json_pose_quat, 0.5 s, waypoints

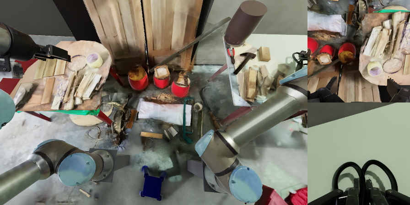R 755 -962 594, 55 -32 -78, -50 -86 0, 17. L 375 387 953, 47 3 -88, -2 100 2, 88. Camera 79 0 1292, 38 6 -92, 7 -100 -4
{"right": {"position": [0.755, -0.962, 0.594], "rotation": [0.087, 0.910, -0.245, 0.323], "gripper": 0.017}, "left": {"position": [0.375, 0.387, 0.953], "rotation": [0.240, -0.006, 0.971, 0.013], "gripper": 0.088}}

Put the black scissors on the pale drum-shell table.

{"right": {"position": [0.755, -0.962, 0.569], "gripper": 0.000}}
